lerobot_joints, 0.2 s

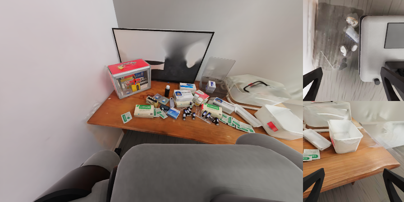R joints 37 1 105 -125 22 30 -57, 85 -636 199, 73 -63 -27, -61 -77 16, 89. L joints 59 58 13 -129 53 49 19, 140 290 -187, 9 0 -100, 0 -100 0, 89. Torso joints 581. Base. Camera 66 61 569, 70 0 -72, 1 -100 1
{"right_j1.pos": 37.3, "right_j2.pos": 1.1, "right_j3.pos": 104.6, "right_j4.pos": -124.8, "right_j5.pos": 22.3, "right_j6.pos": 30.2, "right_j7.pos": -56.9, "right_grip.pos": 99, "left_j1.pos": 59.0, "left_j2.pos": 57.9, "left_j3.pos": 13.0, "left_j4.pos": -128.8, "left_j5.pos": 52.8, "left_j6.pos": 49.2, "left_j7.pos": 19.1, "left_grip.pos": 99, "t1.pos": 581.4, "forward.pos": 0.0, "left.pos": 0.0, "turn_left.pos": 0.0}

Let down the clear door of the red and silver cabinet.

{"right_j1.pos": 37.3, "right_j2.pos": 1.1, "right_j3.pos": 104.6, "right_j4.pos": -124.8, "right_j5.pos": 22.3, "right_j6.pos": 30.2, "right_j7.pos": -56.9, "right_grip.pos": 99, "left_j1.pos": 59.0, "left_j2.pos": 57.9, "left_j3.pos": 13.1, "left_j4.pos": -128.8, "left_j5.pos": 52.8, "left_j6.pos": 49.2, "left_j7.pos": 19.1, "left_grip.pos": 99, "t1.pos": 581.4, "forward.pos": 4.2, "left.pos": -0.7, "turn_left.pos": 1.1}
